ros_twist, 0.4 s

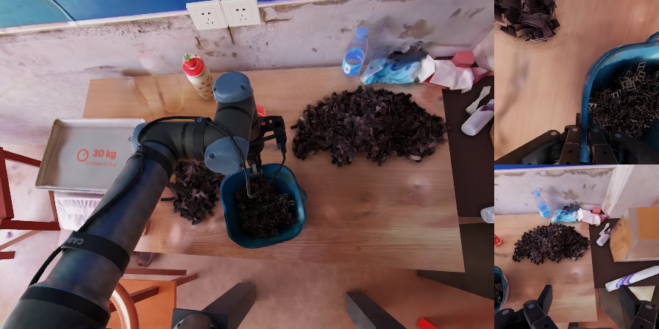R 379 -339 430, 48 -2 -88, -4 -100 0, 87. L 470 112 69, -33 -7 -94, -92 -20 34, 7. Camera 293 -4 851, 24 18 -95, 4 -98 -18

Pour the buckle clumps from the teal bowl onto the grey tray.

right_twist: {linear: {x: 0.000, y: 0.000, z: 0.000}, angular: {x: 0.00, y: 0.00, z: 0.00}}
right_gripper: {position: 0.087}
left_twist: {linear: {x: 0.003, y: 0.007, z: 0.045}, angular: {x: 0.00, y: 0.00, z: 0.00}}
left_gripper: {position: 0.000}
